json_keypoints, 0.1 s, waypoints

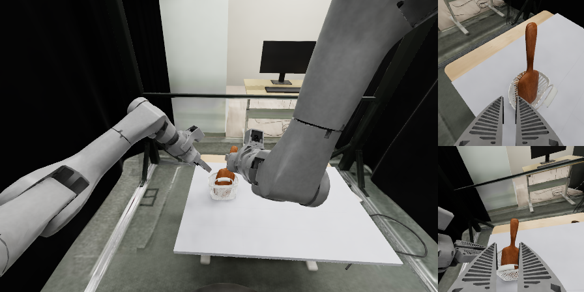R 561 -33 265, 81 13 -57, -1 -97 -23, 44. L 635 82 148, 29 -44 -85, -74 -67 9, 25. Base. Camera 50 26 685, 82 0 -58, 0 -100 0
{"right": {"points": [463.3, -47.9, 332.9, 561.4, -1.6, 272.5, 560.8, -63.8, 257.6]}, "left": {"points": [599.5, 134.6, 249.3, 618.3, 66.6, 149.7, 651.4, 96.9, 145.5]}, "base": [0.0, 0.0, 0.000]}

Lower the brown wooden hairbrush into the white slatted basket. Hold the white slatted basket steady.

{"right": {"points": [462.9, -46.9, 332.5, 561.6, -1.0, 272.5, 560.6, -64.4, 257.5]}, "left": {"points": [599.2, 134.7, 249.2, 617.9, 66.5, 149.6, 651.8, 96.9, 145.6]}, "base": [0.0, 0.0, 0.001]}
